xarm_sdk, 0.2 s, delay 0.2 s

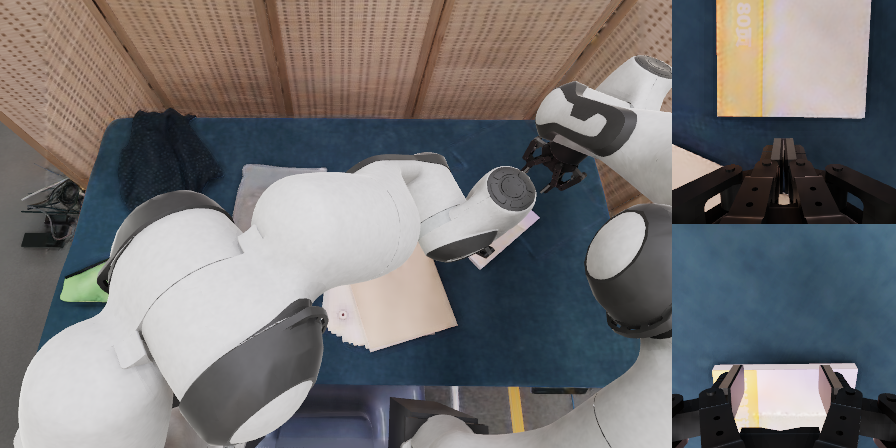R 611 -461 76, -11 10 -99, -72 -69 1, 52. L 435 -271 82, 10 -10 -99, -71 -70 0, 2. Camera 154 -17 858, 36 4 -93, 9 -100 -1
right.set_servo_cartesian([611.0, -461.3, 76.3, 179.3, 8.4, -46.2])
right.set_gripper_position(517)
left.set_servo_cartesian([435.3, -271.4, 81.7, -179.8, -8.4, -45.3])
left.set_gripper_position(16)

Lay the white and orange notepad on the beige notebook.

right.set_servo_cartesian([613.6, -462.7, 77.2, 179.8, 8.5, -46.4])
right.set_gripper_position(519)
left.set_servo_cartesian([435.0, -273.0, 79.7, -179.6, -7.8, -45.7])
left.set_gripper_position(0)
